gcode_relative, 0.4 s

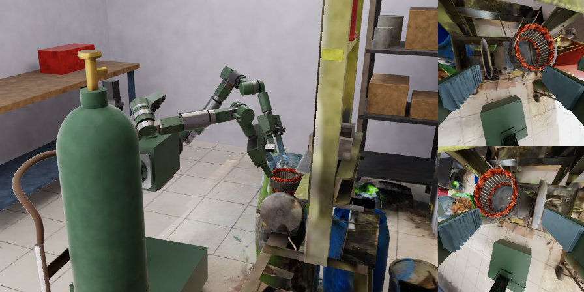R 645 -143 919, 37 35 -86, 19 -93 -30, 86. L 642 35 919, 37 -35 -86, -19 -94 30, 86. Base. Head 0 26. Camera 955 -1748 1594, -29 89 -34, 95 30 0

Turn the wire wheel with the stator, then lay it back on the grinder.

T1 G91 G1 X4.6 Y0.6 Z-1.8 A0.0 B0.0 C0.0 S50.9
T2 G91 G1 X5.3 Y-4.0 Z-1.6 A-0.1 B-0.1 C0.1 S50.4
